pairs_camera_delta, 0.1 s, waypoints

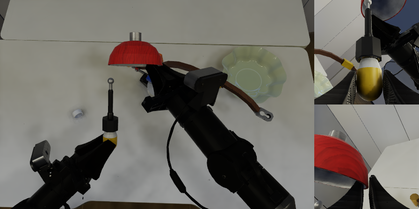R -4 -70 506, -57 -74 35, 72 -24 65, 4. L -102 77 538, 72 -70 -1, 29 30 -91, 27. Camera 863, 0 -38 -93

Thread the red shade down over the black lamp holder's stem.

R: position x=-35 y=-11 z=-1 rotation rx=+7.8 ry=-0.2 rz=+2.1 grip=-4 | L: position x=+3 y=+2 z=-3 rotation rx=+0.8 ry=-0.1 rz=+1.1 grip=-10
